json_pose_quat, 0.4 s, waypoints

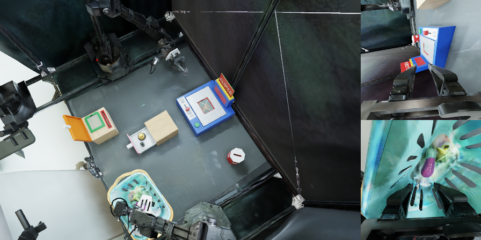R -188 -293 59, 1 -1 -100, 71 71 0, 55. L 271 164 157, 4 -95 -31, 2 31 -95, 34. Camera -33 -301 1193, 15 26 -95, 86 -50 0
{"right": {"position": [-0.188, -0.293, 0.059], "rotation": [0.009, 0.384, 0.923, -0.003], "gripper": 0.055}, "left": {"position": [0.271, 0.164, 0.157], "rotation": [0.023, -0.006, 0.810, -0.586], "gripper": 0.034}}

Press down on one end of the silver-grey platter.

{"right": {"position": [-0.180, -0.285, 0.150], "rotation": [-0.088, 0.332, 0.935, 0.082], "gripper": 0.056}, "left": {"position": [0.277, 0.130, 0.164], "rotation": [0.202, -0.055, 0.859, -0.467]}}
